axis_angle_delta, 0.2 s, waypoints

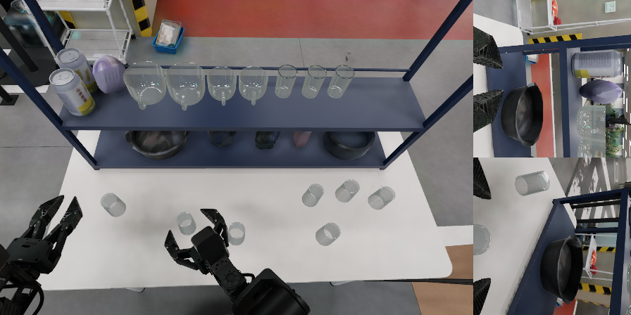R 379 125 121, 74 53 -42, 58 -82 0, 91. L 401 390 205, 96 -13 -26, -14 -99 0, 28. Camera 148 16 849, 49 -5 -87, -3 -100 3

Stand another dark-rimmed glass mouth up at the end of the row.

right position: 0.8 0.4 -4.3; rotation: 0.55 -0.83 0.00 11.2; gripper: 8.0
left position: 0.0 0.0 0.0; rotation: -0.54 0.73 0.41 0.1; gripper: 2.9
